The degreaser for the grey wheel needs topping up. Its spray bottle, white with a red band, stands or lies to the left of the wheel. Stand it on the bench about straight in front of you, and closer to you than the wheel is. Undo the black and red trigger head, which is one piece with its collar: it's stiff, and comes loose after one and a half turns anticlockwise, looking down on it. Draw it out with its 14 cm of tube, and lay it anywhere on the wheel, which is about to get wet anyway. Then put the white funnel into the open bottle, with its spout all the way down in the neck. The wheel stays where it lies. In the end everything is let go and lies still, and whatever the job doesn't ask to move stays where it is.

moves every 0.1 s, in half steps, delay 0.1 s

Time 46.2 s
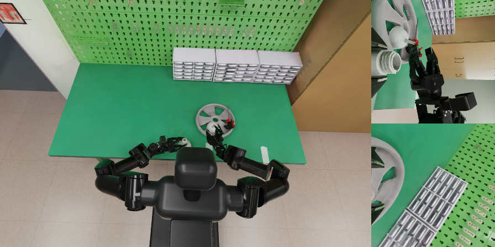C561 R552816414476520595583454531048e624764312 L509816387595510531531501405035e405772317

R539538479483510527500e505512465 L496504502
R527530482490506515500e504510473 L496504502
R517518490495504507500 L496504502
R509510494 L496504502
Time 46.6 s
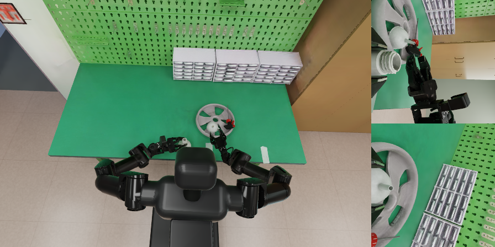C561 R558823410477526594592473529049e625766306 L509816387595510531531501405035e405772317

R504502498 L496504502
L496504502
L496504502
L496504502
L496504502
L496504502
L496504502
R500502507 L496504502
R497504515 L496504502
R492508529500498503500 L496504502
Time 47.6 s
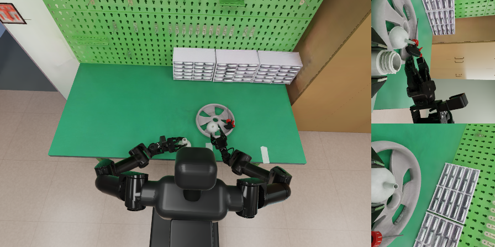C561 R559824411478526594592473529049e624767307 L509816387595510531531501405035e405772317

R490508539499498504500 L496504502
R489512551 L496504502
R484510557500498503500 L496504502
R486508549 L496504502
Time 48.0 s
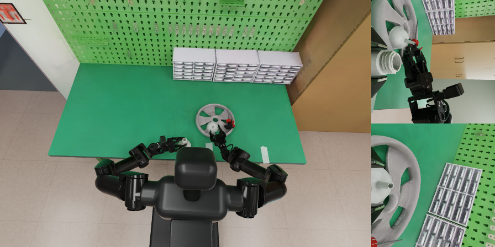C561 R557827420476526593592475530049e620769310 L509816387595510531531501405035e405772317

R488504538 L497504500
R491502523 L496504502
R491500516 L496504502
R496498509499500502460 L497504500
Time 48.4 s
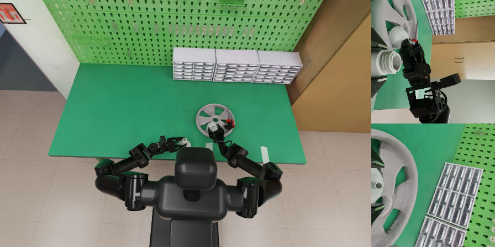C561 R556828425476526594592476530049e617771313 L509816387595510531531501405035e405772317

R497496505499500502460 L497504500
R498496503500500500462 L496504502
R499498502500500500481 L496504502
R499498502500500500487 L497504500
